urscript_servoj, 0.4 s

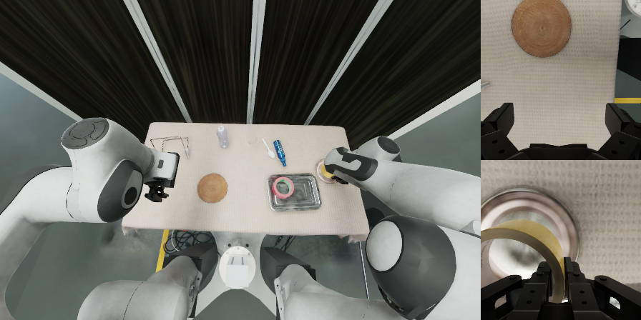R joints -6 16 -16 -135 9 150 15, 475 -444 73, 0 0 -100, -100 -3 0, 10. L joints 1 -41 1 -153 0 113 46, 333 260 306, 1 0 -100, -100 -1 -1, 85. Camera 205 2 864, 38 3 -93, 7 -100 0
servoj([-0.1057, 0.2795, -0.2714, -2.3481, 0.1488, 2.6104, 0.2591]) # right
rq_move(226) # right
servoj([0.0176, -0.7128, 0.0154, -2.6714, 0.0071, 1.9685, 0.8003]) # left
rq_move(0) # left

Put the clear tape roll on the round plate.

servoj([-0.1273, 0.3579, -0.2492, -2.3185, 0.1855, 2.6605, 0.2310]) # right
rq_move(255) # right
